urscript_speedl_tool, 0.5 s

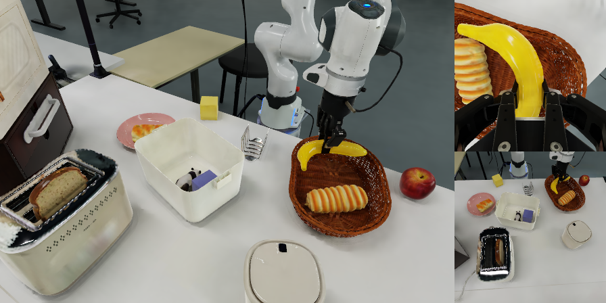R 257 515 634, -3 100 0, -7 0 100, 32. Camera 626, 0 65 76, 100 0 0

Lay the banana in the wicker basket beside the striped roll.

speedl(in_tool([-0.007, -0.005, 0.086, 0.00, 0.00, 0.00]), a=5)
rq_move(255)
